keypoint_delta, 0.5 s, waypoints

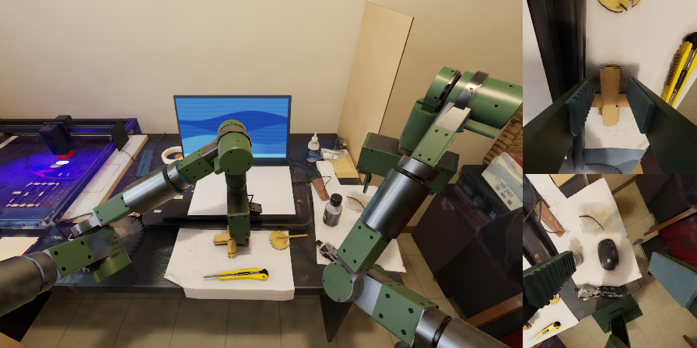R 287 402 410, 14 96 23, 86 0 -50, 86. L -55 516 388, -1 100 -1, 12 -1 -99, 37. Base. Head 0 40. Camera 559, 0 64 77, 100 0 0

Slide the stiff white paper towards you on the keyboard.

R501500501498501498498501498 L500484499501500506502499497 B500500499 E500496
